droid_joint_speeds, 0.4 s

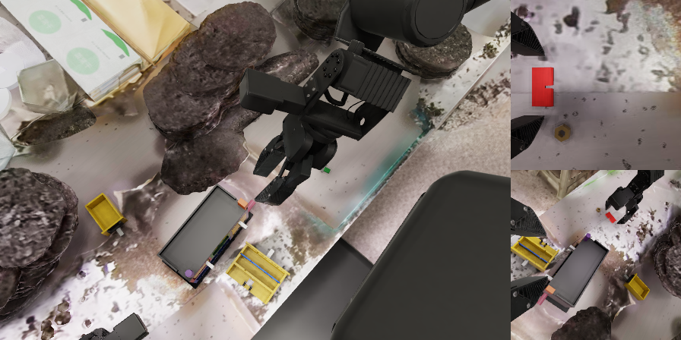R joints -104 -70 105 -140 -129 43 -27, 291 -66 350, 13 53 -84, 70 -65 -30, 49. L joints -47 67 -92 -100 -9 28 -45, 314 371 21, 0 0 -100, -99 15 0, 74. Camera 178 68 946, 22 -23 -95, -72 -69 0

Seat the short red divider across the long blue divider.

[0.00, 0.00, 0.00, 0.00, 0.00, 0.00, 0.00, 0.54, 0.02, -0.05, -0.01, 0.09, 0.00, -0.03, 0.03, 0.40]
